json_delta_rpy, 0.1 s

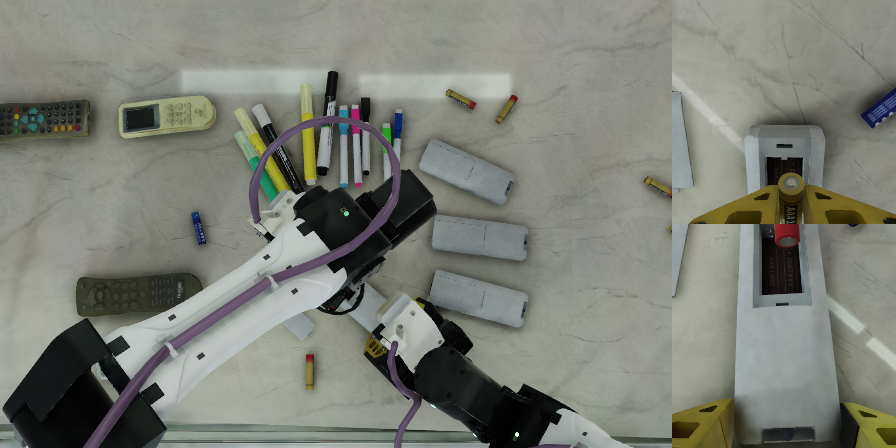R 186 -59 14, 53 53 -66, 71 -70 1, 45. L 255 16 55, 5 9 -99, 77 -64 -1, 9. Camera 151 -1 847, 20 1 -98, 0 -100 -1

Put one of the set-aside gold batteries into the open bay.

{"right": {"grip": 0.37}, "left": {"position": {"x": -0.2, "y": -1.2, "z": -2.6}, "rotation": {"roll": 0.3, "pitch": -0.4, "yaw": -0.3}, "grip": 0.05}}
